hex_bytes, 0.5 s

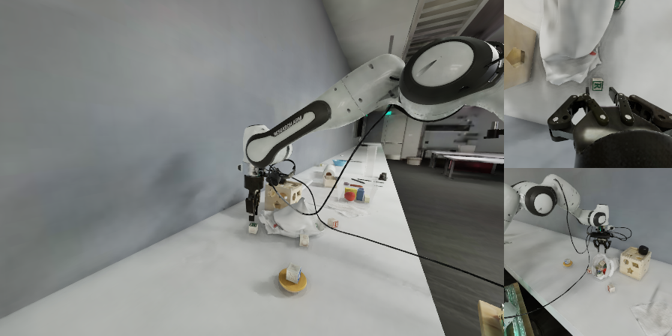R 11 322 665, 0 100 0, -24 0 -97, 50. Camera 391, 0 19 98, 100 -2 0

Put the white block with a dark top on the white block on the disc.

80581C9507FE7FF8536E4
